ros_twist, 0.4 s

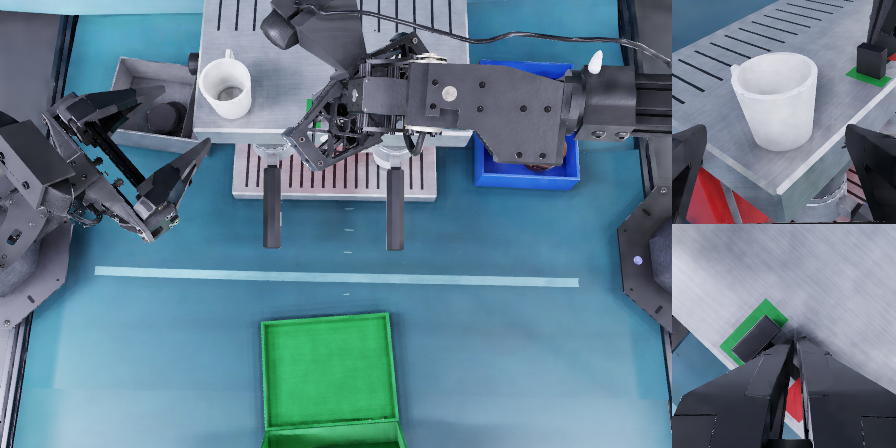R 121 11 227, 41 35 -84, 69 -72 4, 0. L 84 165 258, 69 -71 -12, -72 -68 -11, 66. Camera -173 -2 801, 27 1 -96, 2 -100 -1

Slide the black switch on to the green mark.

right_twist: {linear: {x: -0.001, y: -0.002, z: 0.002}, angular: {x: 0.01, y: 0.01, z: -0.01}}
right_gripper: {position: 0.000}
left_twist: {linear: {x: 0.001, y: 0.002, z: -0.001}, angular: {x: 0.01, y: -0.01, z: 0.04}}
left_gripper: {position: 0.067}
